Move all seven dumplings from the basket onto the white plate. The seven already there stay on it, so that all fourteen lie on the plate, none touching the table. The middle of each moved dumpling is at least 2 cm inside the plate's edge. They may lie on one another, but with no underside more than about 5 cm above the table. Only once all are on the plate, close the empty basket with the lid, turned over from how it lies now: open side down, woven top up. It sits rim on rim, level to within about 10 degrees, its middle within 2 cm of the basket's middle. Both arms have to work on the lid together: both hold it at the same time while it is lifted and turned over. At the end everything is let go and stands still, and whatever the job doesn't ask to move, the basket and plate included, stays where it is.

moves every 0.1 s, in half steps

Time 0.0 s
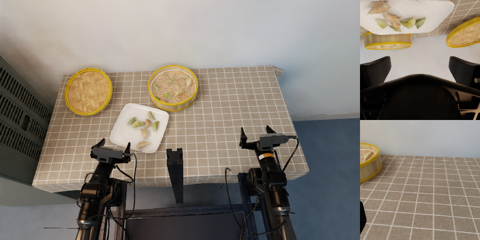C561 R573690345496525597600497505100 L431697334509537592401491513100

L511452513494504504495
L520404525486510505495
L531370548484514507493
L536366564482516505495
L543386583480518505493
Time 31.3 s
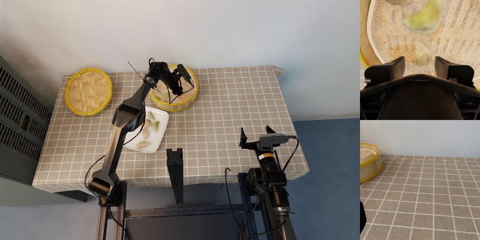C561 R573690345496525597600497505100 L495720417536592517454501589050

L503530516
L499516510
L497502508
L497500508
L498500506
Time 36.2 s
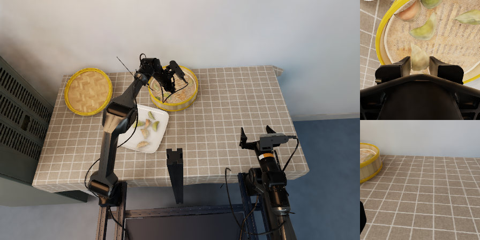C561 R573690345496525597600497505100 L484709410532593519449500586031

L377508424493490512500
L375514422493490512500
L375514422495490512500
L377514424495490512500
L379516426495490512500
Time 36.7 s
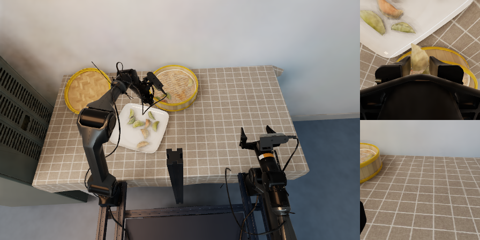C561 R573690345496525597600497505100 L457710393523596516441501581031

L408536442495492510500
L436556460495496508500
L469570480
L489574491
L498570498
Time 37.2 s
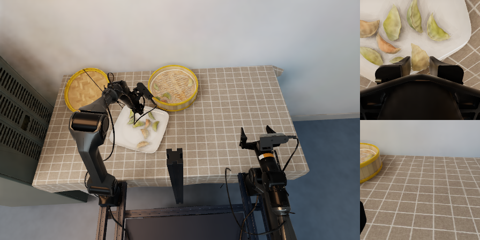C561 R573690345496525597600497505100 L446720387518597516438498579030

L504564498
L506542496
L506524496
L506514496
L506512494
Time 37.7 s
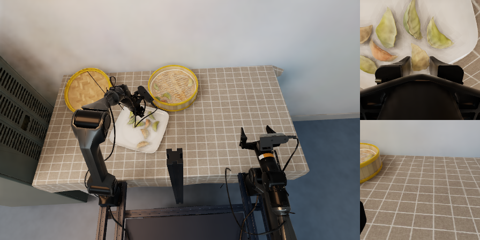C561 R573690345496525597600497505100 L446725387518597516438498579030

L506512494
L506512494
L504510494
L504506496
L502504496
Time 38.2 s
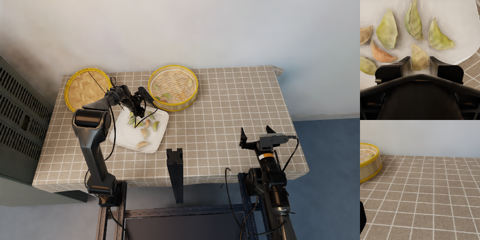C561 R573690345496525597600497505100 L446726387518597515439499579030

hold
hold
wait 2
R491452519484496503492 L500500500500500500516
R479404539466492504492 L500500500500500500516
R469378574460492503488 L494458498502500500509
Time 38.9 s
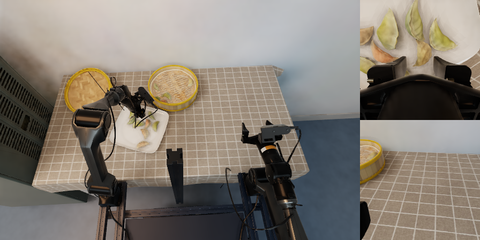C561 R571680349493536593600498508091 L446726387518597515439499579045

R464382596458494503492 L490418493
R456414615458500499489 L472386506512494499500
R454436627460504495492 L451374519524488502500
R447462635466508492490 L415384537542478505500
R441478636469508490493 L393394549556470508500
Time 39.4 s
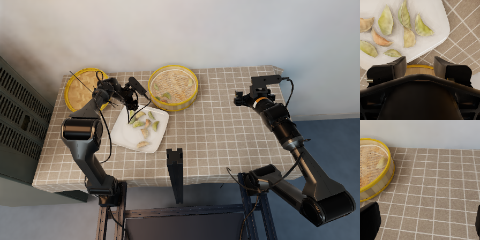C561 R560663375492560579600500510073 L438706390517594531433489573046

R433498634473510488491 L370406550561464512500
R429512632477512486493 L361412543563462516500
R424530623481512485491 L356418529561460518500
R420542619483514485494 L350424518557458520500
R417558609485514485492 L346438500551458523500
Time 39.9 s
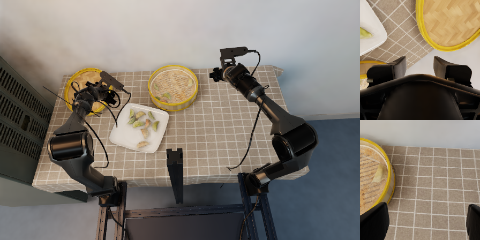C561 R543670403503573568600492504059 L409692396494574566420456541046

R415568601489514485494 L342448488546456527500
R414580589491516483492 L344466470538456529500
R415588579493516484494 L346476460532454528500
R417598567497516482492 L351492444524456530500
R418604557499516482494 L356500434518456529500
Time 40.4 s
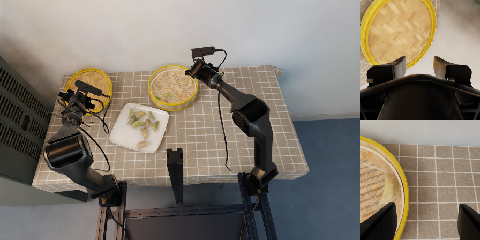C561 R522690420517576563598482496046 L378690388460555573423436505046

R423612545501516482493 L363514421512454529500
R426616535503518482495 L369526411506454526500
R457574519503514488500 L380532398500456528495
R486530507503508492500 L389532391498458528495
R504496502504506496500 L427516427499472520500
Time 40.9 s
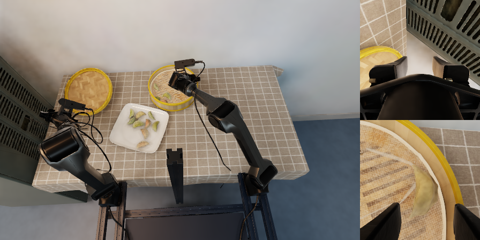C561 R509710425526575561596473491041 L354697368431544557438424483042

R512480505504506498500 L462500465501486510500
R512484505504504498500 L486492493504496506500
R510486503 L494492500
R510490503 L496492502
R508492503 L498494502
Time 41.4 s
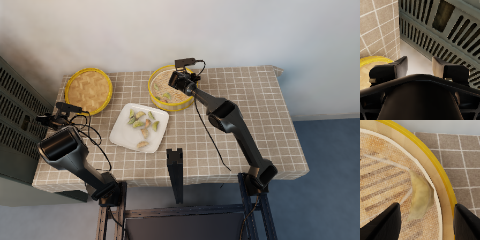C561 R510708425527573562596473490041 L351697365427542554441422481042

R506494500 L498496502
R504498500
hold
hold
hold
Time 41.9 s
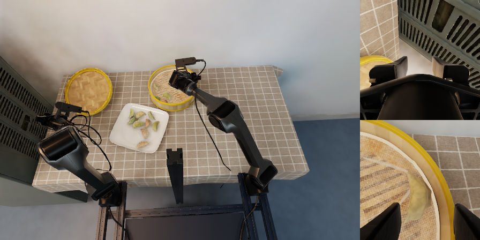C561 R510707426528573562596473489041 L350697365427541554441422480042

hold
R503528510502510500500
R509556521504518502500
R509564523502516502500
R507560518500512500500
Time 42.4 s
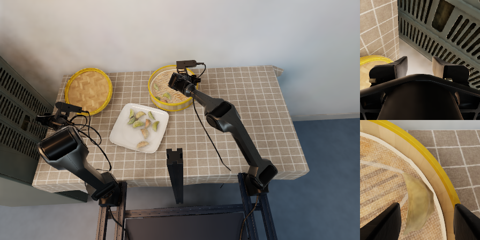C561 R511715428532573561595474482041 L350697366427541554441422480042

R503544514496506504500
R499534512494504506500
R499530510489502513500
R497532508485502521500
R496526504487500517500
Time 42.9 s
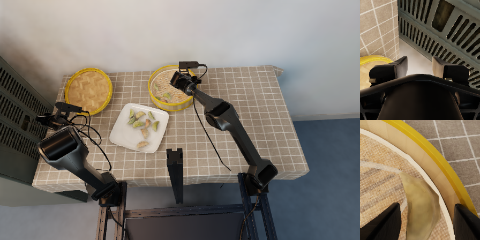C561 R512719430529577557596480479041 L350697366427541554441422480042

R496522504491500509500
R498520502494500504500
R500520502
R500518500
R500514500
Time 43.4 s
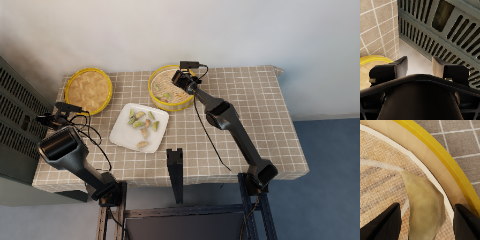C561 R512721431527579554596482479041 L350697366427541554441422480042

R498508500
R496504500
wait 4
R498502500
R498504502
R498502502502500500495
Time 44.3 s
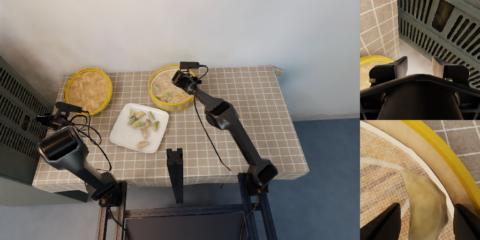C561 R512722431527580554596482479039 L350697366427541554441422480042

R500502500500500500495
R500502498500500500492
R500502500500500500492
R500504498500500500492
R500502500500500500492
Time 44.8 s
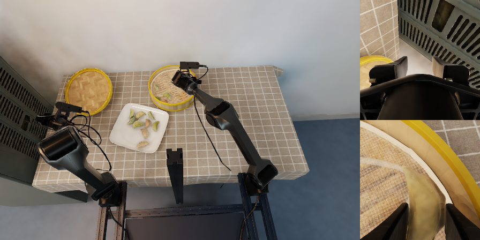C561 R512722431527580554596482479027 L350697366427541554441422480042

R500502500500500500492
R500502500500498500492
R500502498500500500495
R500502500500500500506
R500490498
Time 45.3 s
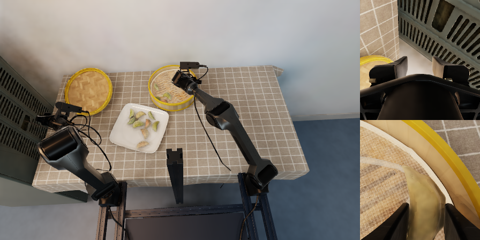C561 R512722431527580554596482479026 L350697366427541554441422480042

R500478498
R500470496
R498460496
R498462496
R496468498
R496476500
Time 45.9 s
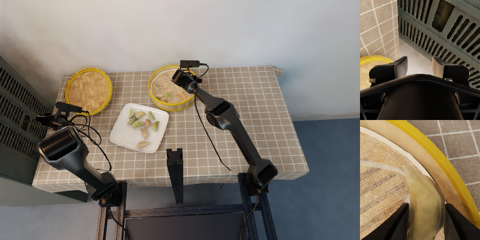C561 R512719430527580554596481479026 L350697366427541554441422480042

R496482500
R496482500
R496484498
R496486498
R498490500
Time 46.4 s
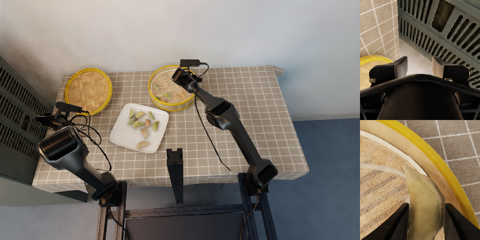C561 R512718431527580554596482479026 L350697366427541554441422480042

R500494500
R500496500
hold
hold
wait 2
R481474483504498500500
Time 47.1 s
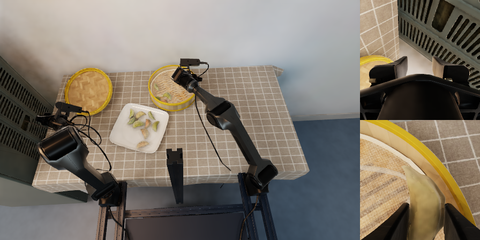C561 R512717430527580554596482479026 L350697366427541554441422480042

R462446465506496502500
R432448435502484502500
R411462414496476500500
R396486399496468500500
R389506391496462500500
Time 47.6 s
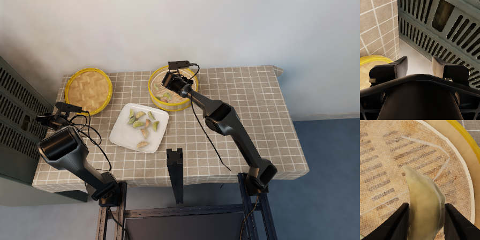C561 R497707415518580557598482493026 L350697366427541554441422480042

R383514388498460502500
R379512392500458506500
R379508392499458508500
R381506392499458508500
R381506390499458508500
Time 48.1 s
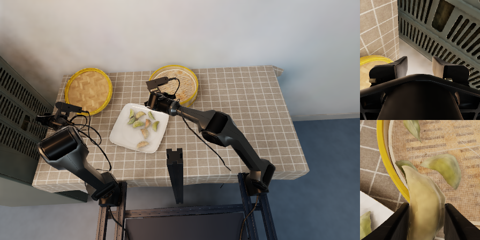C561 R472709392499581559596485523026 L350697366427541554441422480042

R381508388500458506500
R381508388498458506500
R381506388498456506500
R379510392500458506500
R381514394500458506500
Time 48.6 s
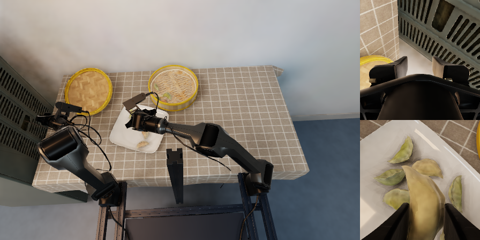C561 R449709368480581554586488550026 L350697366427541554441422480042

R407538418500468504500
R434564442500478502500
R462580473500488502500
R480586495500494502500
R490574503
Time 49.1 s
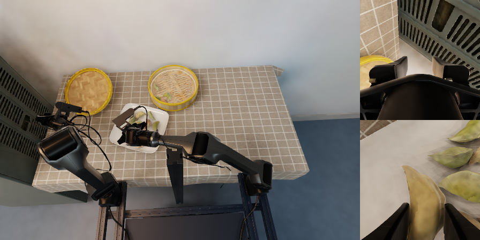C561 R438721358472582550578489561026 L350697366427541554441422480042

R494566506
R496544506
R496526506
R496514506
R498510506
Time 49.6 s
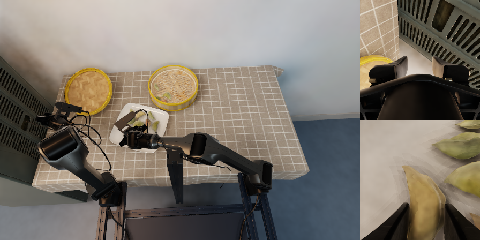C561 R438727358472582550578489561026 L350697366427541554441422480042

R498510506
R498510506
R500510504
R502508504
R502506502
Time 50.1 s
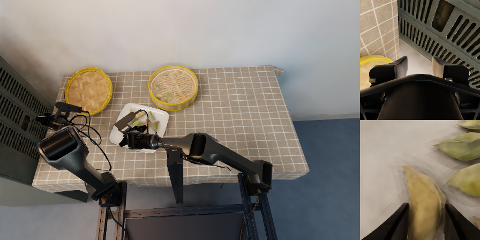C561 R438728358471581550578490561026 L350697366427541554441422480042

hold
hold
hold
R500500500500500500516
R500500500500500502516
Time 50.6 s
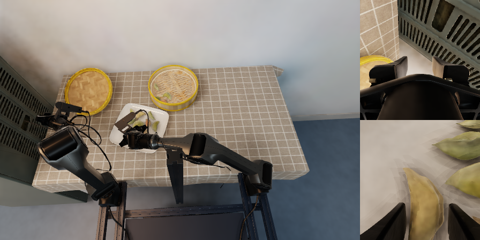C561 R438728358471581550578490561036 L350697366427541554441422480042

R500500500500500500509
hold
R500496502
R500496502
R507454490
R516414477
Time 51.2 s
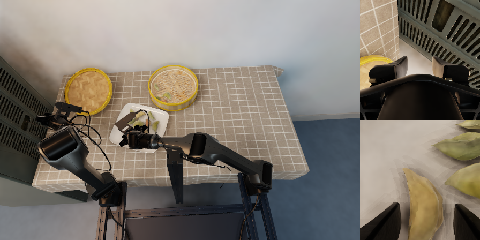C561 R438726358471581551579490561041 L350697366427541554441422480042

R522384493500502504500
R527374510498502506500
R530400558497500508500
R535424605499502510500
R543444639501504512500
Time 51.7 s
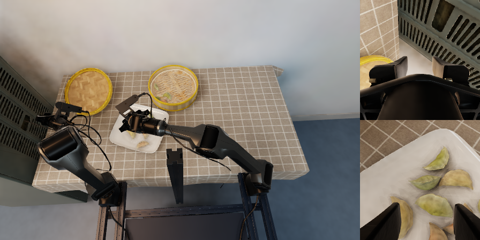C561 R443705369468579552580494559041 L350697366427541554441422480042

R546452651503504516500
R549466647505500514500
R549478643507500514500
R555498638507500510500
R559518634506502506500
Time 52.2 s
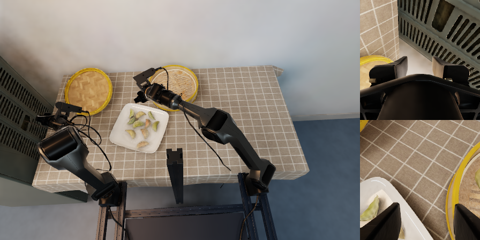C561 R457701401464575556583498556041 L350697366427541554441422480042

R568538629504502504500
R572546623504504502500
R545530579
R516510537
R492494505502496504500
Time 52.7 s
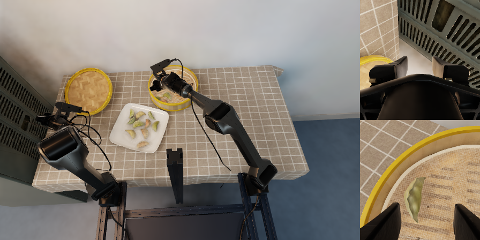C561 R471710421468575557586497552041 L350697366427541554441422480042

R478486495502494506500
R480488493502494506500
R482490493502496504500
R486494495
R492496495
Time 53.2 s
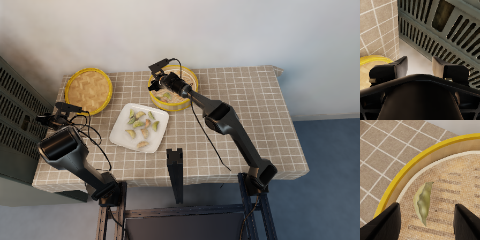C561 R468708420465574557584499554041 L350697366427541554441422480042

R496498500
hold
hold
hold
hold
hold
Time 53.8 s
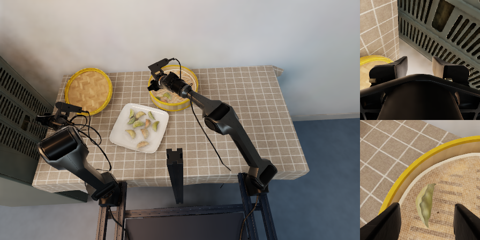C561 R468708420464574557584499554041 L350697366427541554441422480042

hold
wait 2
R494526506
R483552513
R483564517
R485562519
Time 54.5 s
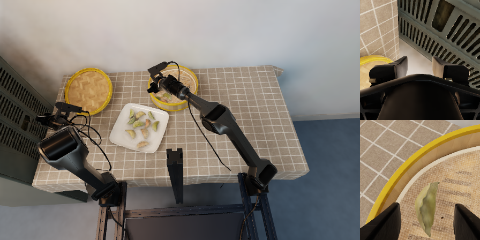C561 R466716422465575556584498554041 L350697366427541554441422480042

R487552519
R487544521
R489526515
R493510508
R500508502
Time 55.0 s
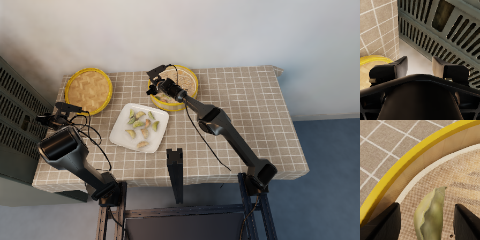C561 R463722424464574557584499554041 L350697366427541554441422480042

R502508500
R502508500
R502510500
R500508500
R502508500
R502508500
R502508500
R502506498
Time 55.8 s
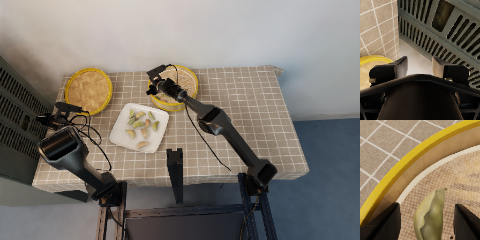C561 R463722424464573558584499554041 L350697366427541554441422480042

R502506498
R502506498
R502506498
R502506498
R502506498
R500504498
R502504498
R502504498498500500495
R502504500498500500495
R500502500500500500492
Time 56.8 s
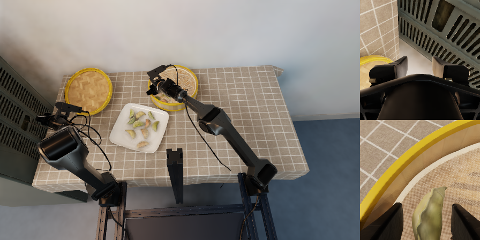C561 R463723424464573557584499554036 L350697366427541554441422480042

R500500500500500500492
R500500500500500500492
R500500500500500500492
R500500500500500500492
R500500500500500500492
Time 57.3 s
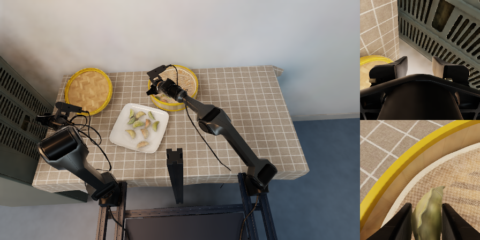C561 R463723424464573557584499554022 L350697366427541554441422480042

R500500500500500500492
R500500500500500500495
R500500500500500500495
R502488498500500500506
R502478498
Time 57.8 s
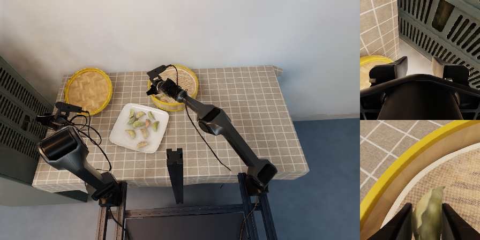C561 R463723424464573557584499554022 L350697366427541554441422480042

R502468496
R504458496
R502460496
R498462500
R496462502
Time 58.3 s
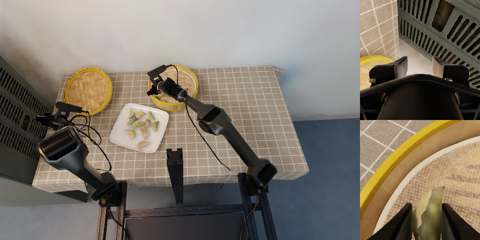C561 R465723423466576556584498554022 L350697366427541554441422480042

R494462504504500504500
R494462504504500504500
R494460504504500504500
R494466504506500506500
R494472504504500504500
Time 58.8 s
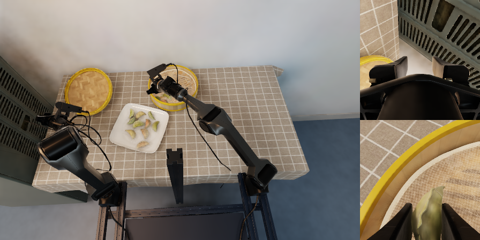C561 R464719423466575556584499554022 L350697366427541554441422480042

R496482504
R498494502
R500504500
R500506500
R500506500
R500504500
R500506498
